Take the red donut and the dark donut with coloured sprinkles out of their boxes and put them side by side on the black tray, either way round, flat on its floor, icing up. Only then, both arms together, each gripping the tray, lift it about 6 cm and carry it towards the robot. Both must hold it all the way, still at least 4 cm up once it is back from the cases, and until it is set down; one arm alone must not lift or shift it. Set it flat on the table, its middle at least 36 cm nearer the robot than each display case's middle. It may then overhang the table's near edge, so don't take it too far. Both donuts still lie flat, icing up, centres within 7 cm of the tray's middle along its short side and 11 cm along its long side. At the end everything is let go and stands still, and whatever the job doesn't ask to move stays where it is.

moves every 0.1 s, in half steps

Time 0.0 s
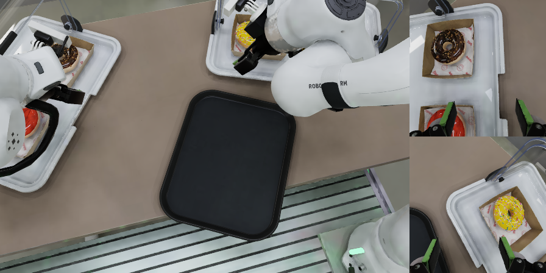C564 R526676395470586541559483579088e606567289 L422678370505585552595512471087e407569239

R526504504504488493464 L491502488496508507464
R552508508507478485464 L483506474494516517464
R585512513513462472466 L472506461490526526467
R595510514516448465476 L470506454488532532477
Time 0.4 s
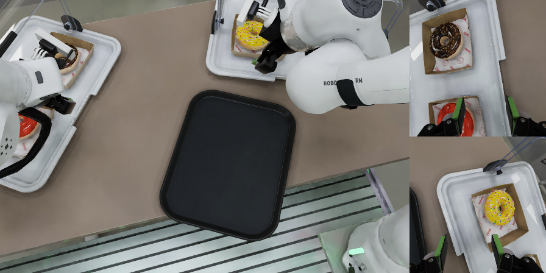C564 R538678397474587541537469588063e610568288 L419680364500588547587523456059e407570235

R597512514517442461485 L468506454484538535488
R593512513515440460493 L467506456481540537500
R586512511513440460500 L471506458479542536500
R585510513513442460500 L470506460478542534500
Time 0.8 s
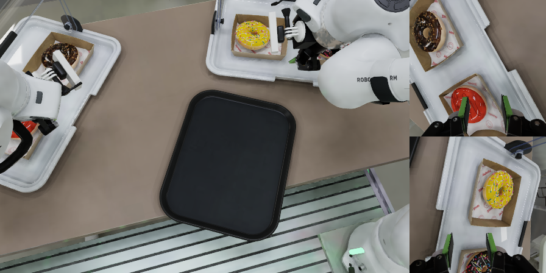C564 R557680400482589542485456588052e616568286 L412682355489593536561535429052e407570230

R587510514511440461500 L471506458476542532500
R590514512509440461500 L469506456474544531500
R595512516509442463500 L469504456477540528500
R595512516509444463500 L471506458478536524500
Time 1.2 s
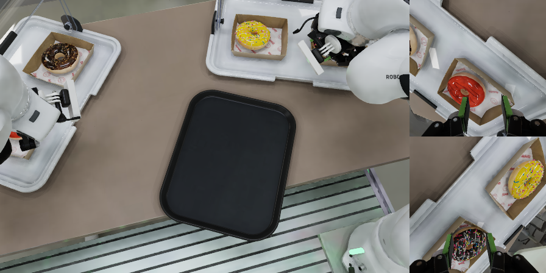C564 R575683403490590542437461568051e621569285 L406683346478594524528530409052e407571226

R582510511504458472500 L476506464484528517500
R564508508502472482500 L480506469487518511500
R528502504500486492500 L489500483494510507500
R508502502 L497498495
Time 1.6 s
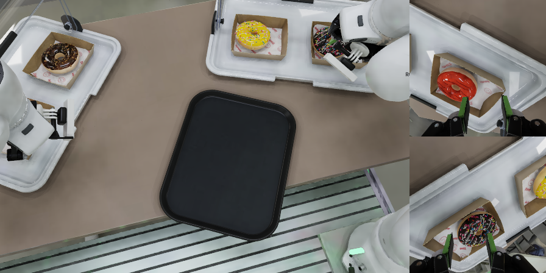C564 R586685405493590542423468555051e624570284 L403684341474594520515525404052e406571224

R496500499
hold
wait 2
R515502516 L491502522
R530504531 L485504546
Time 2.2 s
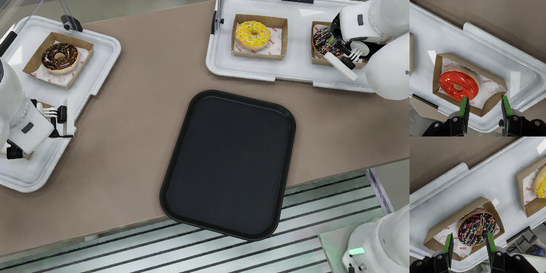C564 R588685406493591542423469555051e623570287 L402684344473594520515525404052e406571227

R531526554 L464526557
R516546563 L449546554
R503558548 L454554530
R501550531 L474550515
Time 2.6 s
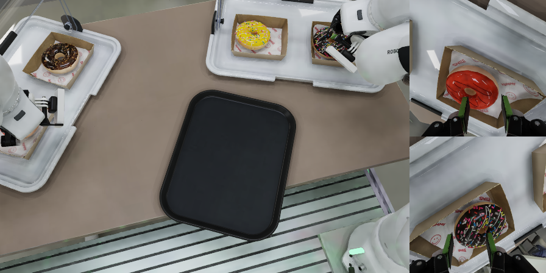C564 R592694416493591541423469555051e616569301 L393693352474594520515524404052e406569242

R500532508 L495536503
R503522507 L496526501
R499516504 L495516503
R499514504 L498512502
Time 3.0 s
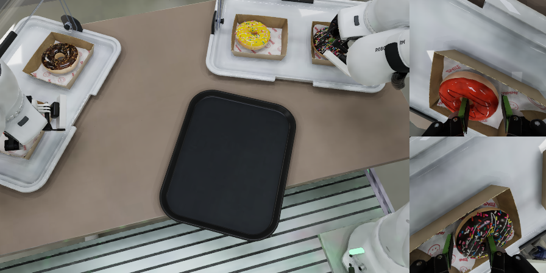C564 R592698417493591541423469555051e613569306 L392697353473594520515525404052e406570246

R500508502502500500460 L500508500500500500460
R500504502502500500460 L500504500500500500460
R500500500500500500460 L500500500500500498460
R500500500500500500460 L500502498500500500461
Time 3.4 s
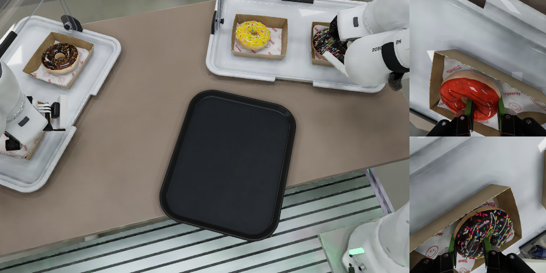C564 R592699418493590542423468555039e612569307 L392698353474594520515525404037e406570247

R500500498500500500461 L500502498500500500463
R500500498500500500462 L500502498500500500463
R500500498500500500462 L500500498500498500463
hold
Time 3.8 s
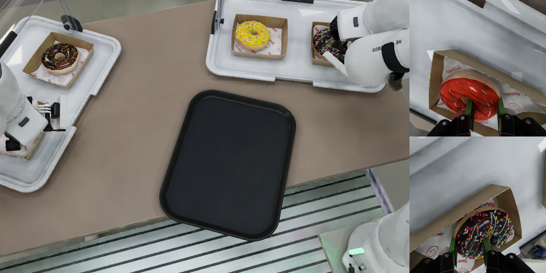C564 R592699418493590542423468555038e612569307 L392698353474594520515525404036e406570247

hold
hold
R499484496 L502486498
R497466493 L507472497
R499446485 L513452497
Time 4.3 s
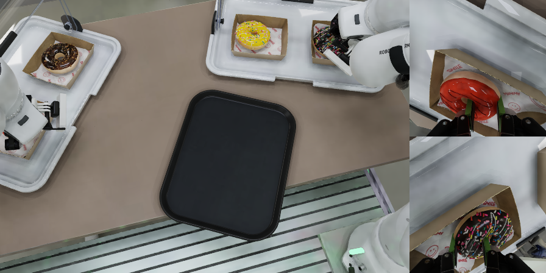C564 R591695416493590542423468555038e615569302 L393695352473594520516525404036e406569244

R499438477 L517442496
R495448460 L528446492
R493460449500502500490 L537454490
R470480434500522500490 L553470483
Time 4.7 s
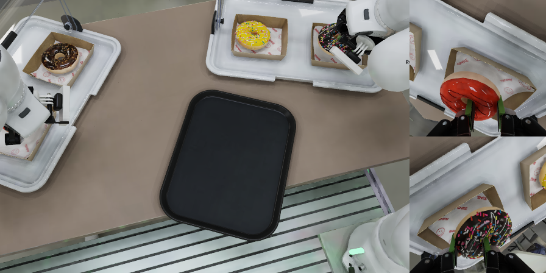C564 R590685408493590542425468558038e622569287 L399685350473594520515525404036e407570235

R445488426500542500490 L562480481
R407498423501560496490 L588492473
R393500430500572498490 L608498469
R381500436500584498490 L618500468500508500490
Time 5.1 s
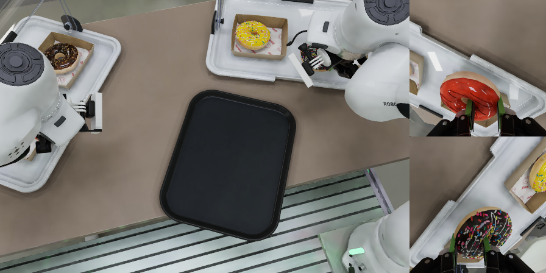C564 R574685394510591541453468582038e614569278 L418684344473594520514524404036e408570230

R372502434500592498490 L615500471500516500490
R368502433500598498490 L612500470500534498490
R366502430498600498490e425492575 L614502469500548498490
R366502430498600498490e424496589 L614502469501558496490
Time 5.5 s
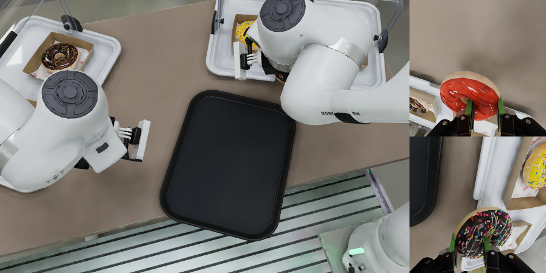C564 R553686382532590528508468594038e602568286 L442685338480594527486524404036e407570228

R370502431498596498490e424504599 L613504471500564498490
R375504436498592500490 L617504472500566498490
R382504440498586500490 L618506470500566498490
R386506443498580500490 L617510472498566498490
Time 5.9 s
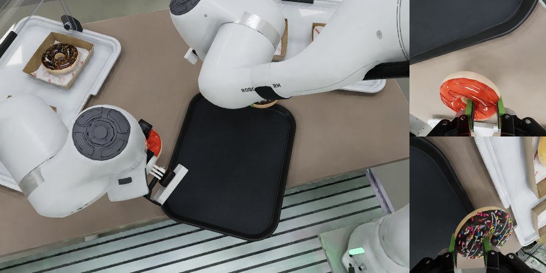C564 R529687369543590503565468569038e588571305 L465686331495594533442524422036e405570230

R383508438498578500490 L615512473498564500490
R379516435498572502490 L612516477498556498490
R381518438498566502490 L608520478498548498490
R408520452498548500490 L580522483498534498490
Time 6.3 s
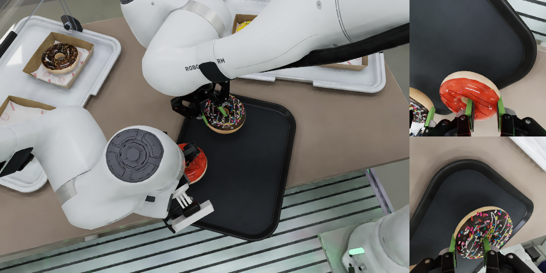C564 R506690357538591481590468529037e578577318 L487690326508595531417524450036e409569238

R432520464498530500490 L558518489500522500490
R469510483498514500490 L529506498502510500490
R487502493 L512500501
L501496504
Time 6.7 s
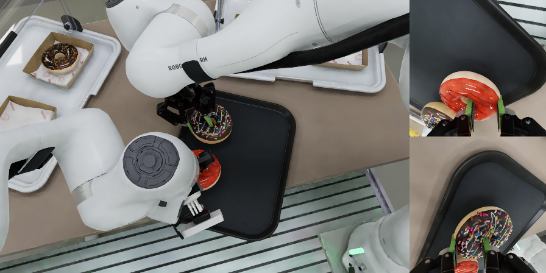C564 R500692354537590477592468520037e574580321 L492693324510595531413524456036e412569242

L501496504
L502496502
L502496502
L502496502
hold
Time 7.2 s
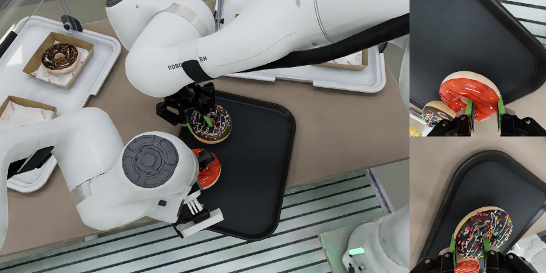C564 R500692354536590477593468520037e574580321 L492692325510594531413524456036e412569242

hold
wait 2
R500520498 L500520502
R501538496 L497538503
R500540498 L499540504
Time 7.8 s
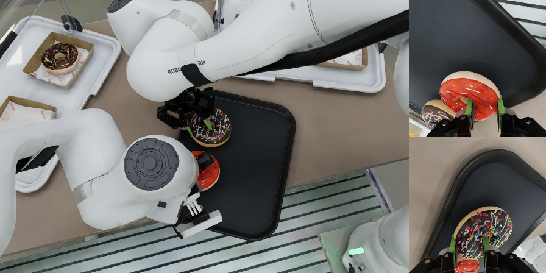C564 R500697353536590476592468521037e573581322 L492696325510595531413524456036e413570244

R500524502 L502524502
R500504502 L502504500
R500504502 L502504500
R498504500502500500514 L498504500500498500514
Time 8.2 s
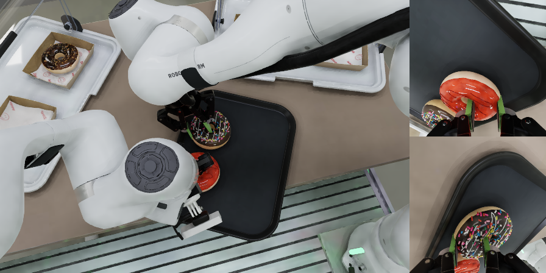C564 R500698353536590476592468521037e572582323 L492698325510594531413524456036e415570246

R496504501502500500511 L496504499500498500512
R496502501502500500511 L497502497500500500512
R500502502502500500506 L498502498500500500506
hold
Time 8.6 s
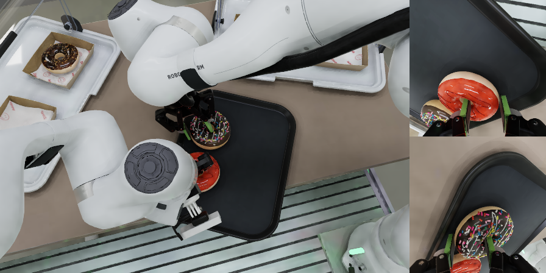C564 R499699353536590477593468521048e572582323 L491699325510594531414524456048e415570246

hold
hold
hold
hold
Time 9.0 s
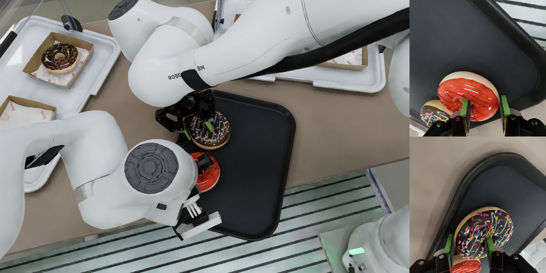C564 R499699353536590477593468520048e572581323 L491699325510594531414524456047e414570245

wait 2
R492474506 L497482495
R484448515 L496464489
R523446534491476512500 L495452468498486500500
R567466546482450527500 L495454452496472499500
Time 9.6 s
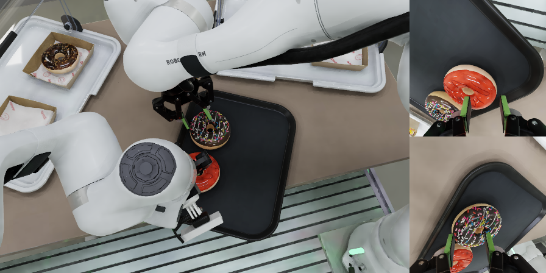C564 R501690358534592478591475533048e575579320 L491692321509594532417525450047e411570239

R597494551480440534474 L497476442496458499475
R587500541483438537474 L499492442496446499475
R573506529485434538476 L500508447498442500477
R578510534485434538486 L503506451500444500488
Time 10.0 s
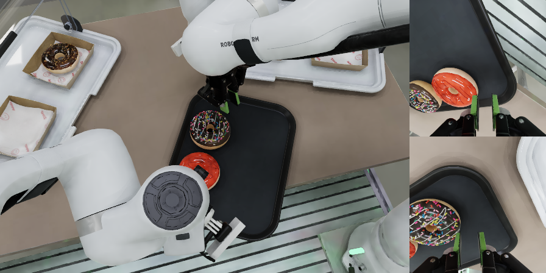C564 R519690367520596479568502573024e588572311 L490690310498595531443525422022e409570232

R583514540490436537495 L502508455502448500500
R583518542492436535500 L503510453502454500500
R570516535496450528500 L503512462502466500500
R555512527497466520500 L503512468500476500500
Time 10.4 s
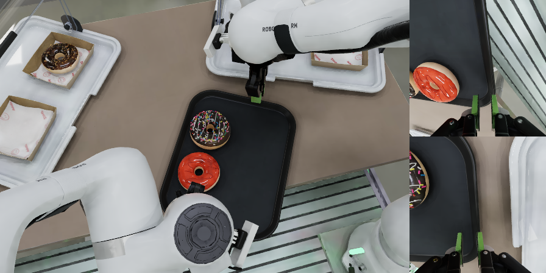C564 R535693375507598480532517593022e594569305 L491692301488594531469526409021e411570230

R522504513498484510500 L504506484500488500500
R504502501 L503502495
R493498496
R497498497
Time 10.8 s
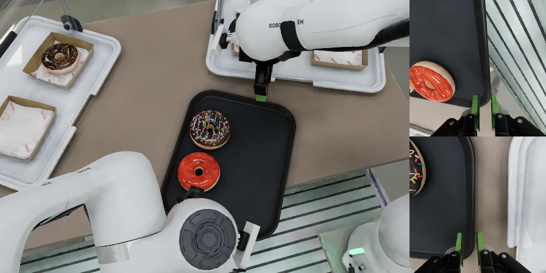C564 R536694376506598480527518595022e594569304 L491693300487594531472527408021e411570230

hold
hold
hold
hold
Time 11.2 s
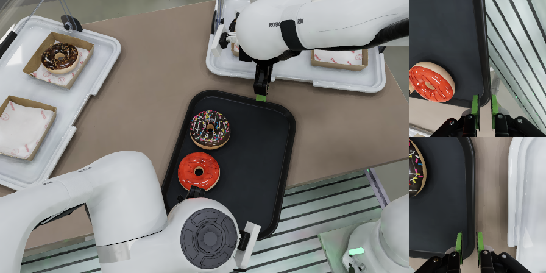C564 R536694376505598480527518594022e594569305 L491693299487594531472526408021e412570230

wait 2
R500524500 L500522500
R498546502 L500546500
R500548502 L500548502
R499530504 L501528504
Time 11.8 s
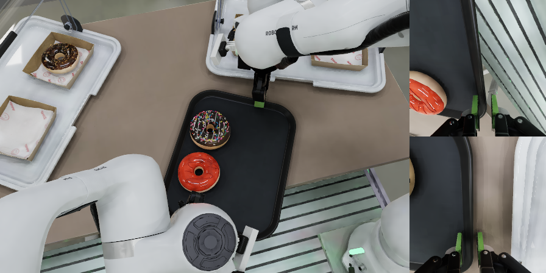C564 R536701376505598479527519594022e593570309 L491700299487595530472525408021e415570235

R500506502 L501504504
R500504500 L500502500
R502504500502500498478 L498504500500498500478
R502504502502500498478 L498504502500498500478
